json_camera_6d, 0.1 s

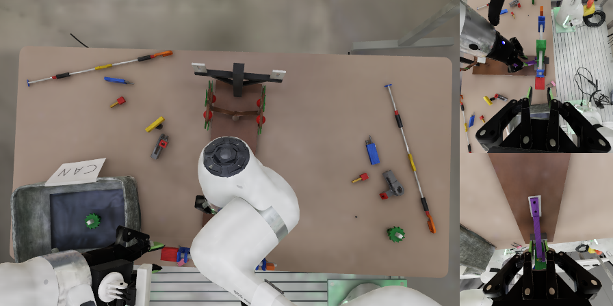R -10 148 755, -1 42 91, 100 9 -3, 29. L -147 204 606, 50 9 86, -11 99 -4, 39. Camera 852, -2 -2 -100
{"right": {"position": [-0.010, 0.148, 0.755], "rotation": [0.092, -0.904, 0.417, 0.996, 0.088, -0.029], "gripper": 0.029}, "left": {"position": [-0.147, 0.204, 0.606], "rotation": [0.857, 0.078, -0.510, -0.112, 0.993, -0.037], "gripper": 0.039}}

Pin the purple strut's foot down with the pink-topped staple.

{"right": {"position": [-0.009, 0.146, 0.752], "rotation": [0.091, -0.905, 0.416, 0.996, 0.088, -0.028], "gripper": 0.029}, "left": {"position": [-0.149, 0.203, 0.603], "rotation": [0.857, 0.077, -0.510, -0.111, 0.993, -0.038], "gripper": 0.046}}
